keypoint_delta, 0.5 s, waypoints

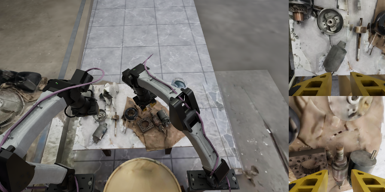R 7 760 458, 22 98 -4, 86 -17 48, 27. L -243 665 374, 8 97 21, 99 -10 9, 21. Camera 846, -2 82 57, 100 2 0

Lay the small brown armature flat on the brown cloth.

R514565496510498498501498494 L500500500496501500504500500
